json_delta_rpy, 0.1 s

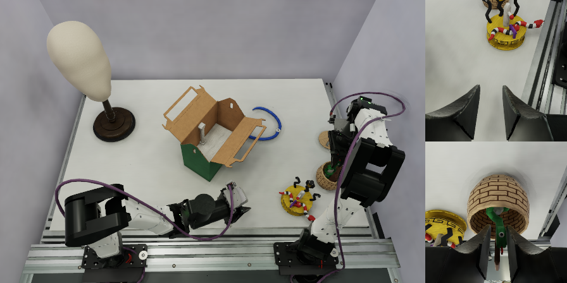R 288 -448 93, 1 1 -100, -6 -100 -1, 21. L 136 -113 109, 37 -90 -21, -93 -38 -1, 30. Camera -154 3 952, 53 -1 -85, -1 -100 1

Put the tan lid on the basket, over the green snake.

{"right": {"position": {"x": 10.0, "y": -2.0, "z": 16.9}, "rotation": {"roll": -0.1, "pitch": -0.8, "yaw": 0.3}, "grip": 0.64}}
